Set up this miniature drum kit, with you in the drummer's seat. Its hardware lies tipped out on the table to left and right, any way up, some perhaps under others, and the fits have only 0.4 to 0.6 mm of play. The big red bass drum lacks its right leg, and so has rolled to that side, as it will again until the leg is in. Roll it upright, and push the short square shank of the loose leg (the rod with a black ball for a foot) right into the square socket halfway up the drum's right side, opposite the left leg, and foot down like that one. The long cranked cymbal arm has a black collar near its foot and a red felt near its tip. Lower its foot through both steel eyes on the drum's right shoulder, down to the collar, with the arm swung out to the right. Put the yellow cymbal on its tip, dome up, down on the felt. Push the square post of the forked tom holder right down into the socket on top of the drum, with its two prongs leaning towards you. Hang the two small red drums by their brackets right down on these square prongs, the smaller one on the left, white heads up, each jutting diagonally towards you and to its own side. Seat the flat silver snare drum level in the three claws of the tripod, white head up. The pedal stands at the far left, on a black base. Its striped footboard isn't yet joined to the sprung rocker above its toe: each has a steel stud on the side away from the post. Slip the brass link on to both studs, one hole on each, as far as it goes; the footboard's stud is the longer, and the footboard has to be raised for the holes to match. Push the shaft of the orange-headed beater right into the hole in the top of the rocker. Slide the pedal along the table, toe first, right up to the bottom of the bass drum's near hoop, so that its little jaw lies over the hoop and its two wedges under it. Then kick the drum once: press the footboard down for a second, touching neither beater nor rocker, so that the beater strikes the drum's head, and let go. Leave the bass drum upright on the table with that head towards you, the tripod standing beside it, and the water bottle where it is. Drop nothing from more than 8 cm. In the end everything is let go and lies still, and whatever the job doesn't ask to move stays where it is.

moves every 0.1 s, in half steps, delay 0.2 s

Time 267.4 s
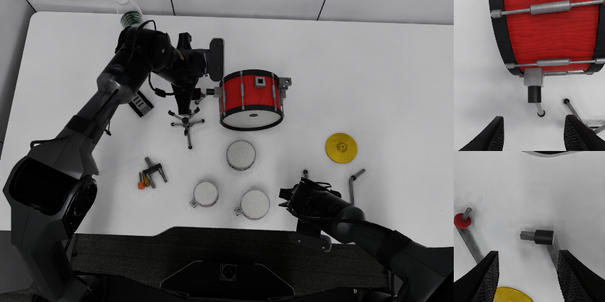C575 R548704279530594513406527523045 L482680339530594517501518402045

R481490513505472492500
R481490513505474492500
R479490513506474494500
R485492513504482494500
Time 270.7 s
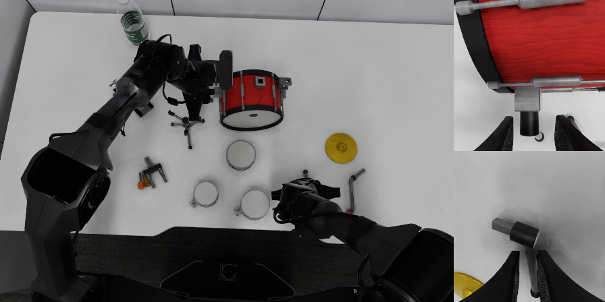C575 R546714286533591525406534500012 L486692340530594516501517401031

L502506506
L502506506
L502504504
hold
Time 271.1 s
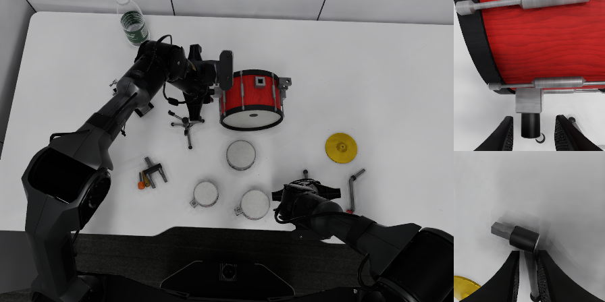C575 R546714286532592524406533500012 L487693340530594516501517401031

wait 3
R500502500
R500504500
R500504500
R500504500
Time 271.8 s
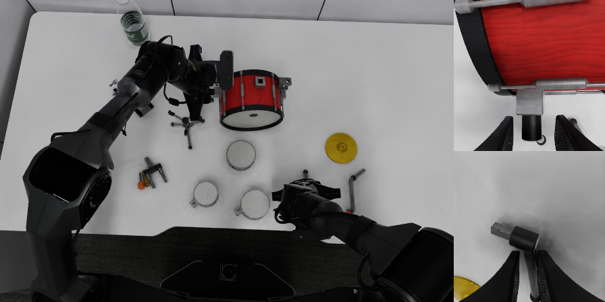C575 R546714286532592524406533500012 L487693340530594517501517401031

hold
R500500500
hold
hold
